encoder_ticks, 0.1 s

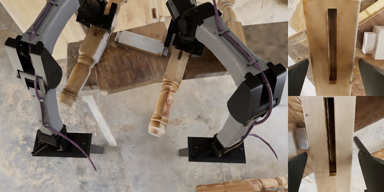R joints 28 107 97 -64 18 43, 357 -150 163, 38 -14 -91, -30 -95 2, 87. L joints -16 123 120 -65 0 1, 453 182 160, 36 -11 -93, -29 -96 0, 87. Camera -44 -12 815, 30 0 -95, 3 -100 1
2370,3265,3156,1316,2250,2540,87,1867,3451,3415,1309,2053,2059,87

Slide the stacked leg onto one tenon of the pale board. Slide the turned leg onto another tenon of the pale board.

2371,3243,3119,1345,2243,2531,87,1868,3422,3375,1337,2052,2059,87
